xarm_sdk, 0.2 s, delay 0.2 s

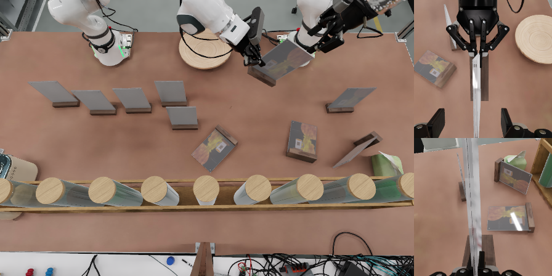R 323 216 369, 14 69 -71, 98 -19 0, 7. L 347 337 496, -10 -47 -88, -98 19 1, 68. Camera 874 19 1046, -35 0 -94, -1 100 0
right.set_servo_cartesian([323.1, 215.9, 369.3, 179.8, -44.9, 79.2])
right.set_gripper_position(68)
left.set_servo_cartesian([346.8, 337.4, 496.4, 179.6, -28.6, -101.0])
left.set_gripper_position(647)

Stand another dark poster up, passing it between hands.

right.set_servo_cartesian([322.4, 216.2, 369.9, 179.8, -45.0, 79.1])
right.set_gripper_position(3)
left.set_servo_cartesian([340.6, 314.3, 446.1, 180.6, -29.1, -101.5])
left.set_gripper_position(189)
